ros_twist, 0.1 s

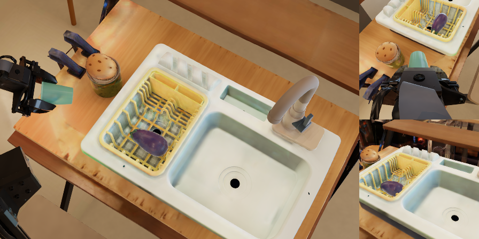R 254 211 104, 37 -58 -72, -88 -46 -8, 39. Camera 52 -165 790, 36 20 -91, 48 -87 0

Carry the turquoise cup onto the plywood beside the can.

twist: {linear: {x: 0.001, y: 0.056, z: -0.101}, angular: {x: -0.22, y: -0.07, z: 0.10}}
gripper: {position: 0.020}
